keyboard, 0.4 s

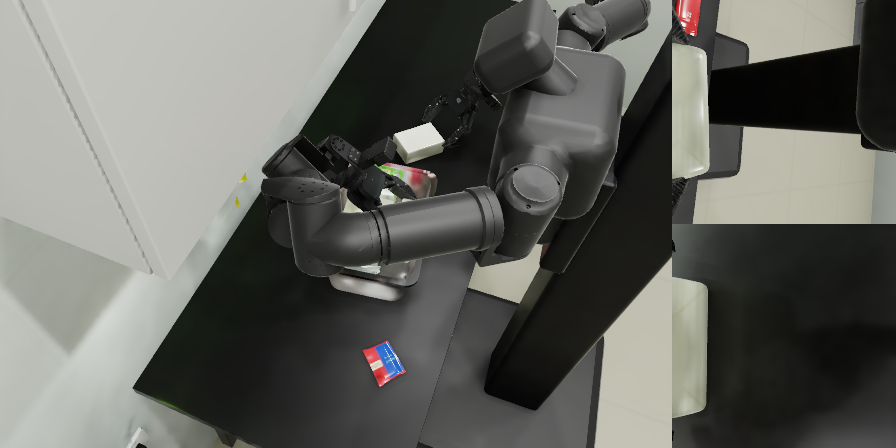R 285 1147 1161, -59 76 -26, 41 0 -91, 107. L 170 947 718, 78 60 -21, -26 0 -97, 84. Camera 1167, 1 80 60, 100 -1 0

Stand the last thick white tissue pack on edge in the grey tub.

R> x44 L> x22
